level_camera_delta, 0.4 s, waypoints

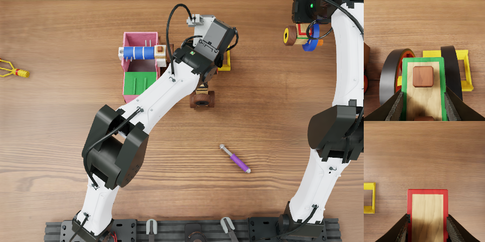R 306 658 512, 0 86 51, 100 1 -2, 31. L 51 753 470, 2 72 70, 100 -2 -1, 31. Camera 905, -1 95 32, 100 1 0

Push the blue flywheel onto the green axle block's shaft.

R500500500500500500469 L492480503503501500469
